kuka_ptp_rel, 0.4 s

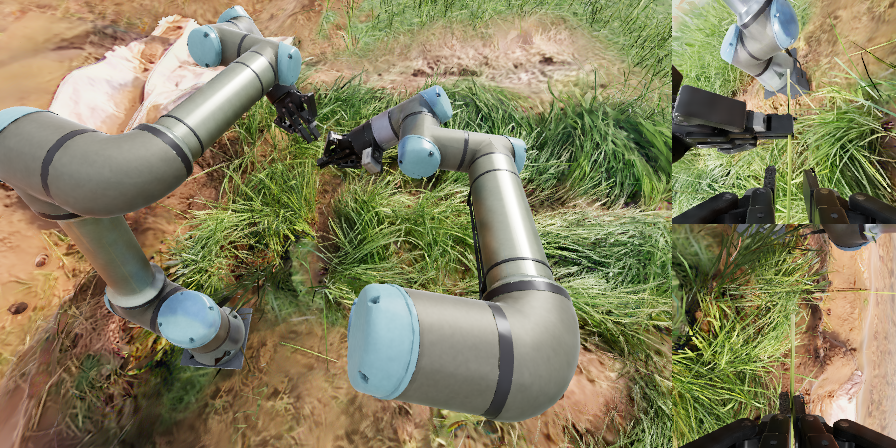R joints 83 -105 119 -97 -40 -10, 386 14 476, 0 77 -64, 0 64 77, 5. L joints 70 -77 86 -76 -138 4, 451 45 498, -51 -60 -62, 0 72 -70, 23. Camera -152 -41 1142, 48 1 -88, 6 -100 1

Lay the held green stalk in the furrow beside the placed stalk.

R: GRIP(0.3)
L: PTP_REL {A1 -2.36, A2 -1.27, A3 5.23, A4 -6.39, A5 -0.87, A6 -3.29}
L: GRIP(23.6)
